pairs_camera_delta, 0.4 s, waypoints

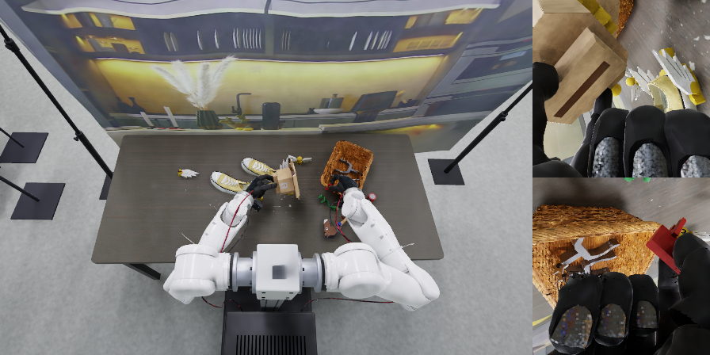R 285 32 1321, -76 -2 65, -54 57 -62, 5, tips 16 -150 195, 11 -156 187, 2 -128 109, 15 -127 98, 24 -125 89. L 38 33 1300, 98 -19 -1, -6 -36 93, 41, tips -22 133 195, -12 179 190, -18 123 105, -6 123 92, 0 126 80. Camera 1347, 2 -47 -88

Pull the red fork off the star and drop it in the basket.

R: position x=+41 y=-26 z=+18 rotation rx=-8.9 ry=+13.1 rz=-7.5 grip=-5 thumb thumb_x=+0 thumb_y=+0 thumb_z=+0 index index_x=+0 index_y=+0 index_z=+0 little little_x=+0 little_y=+0 little_z=+0 | L: position x=+15 y=-10 z=+8 rotation rx=-10.5 ry=+1.8 rz=-13.6 grip=-41 thumb thumb_x=+0 thumb_y=+0 thumb_z=+0 index index_x=+0 index_y=+0 index_z=+0
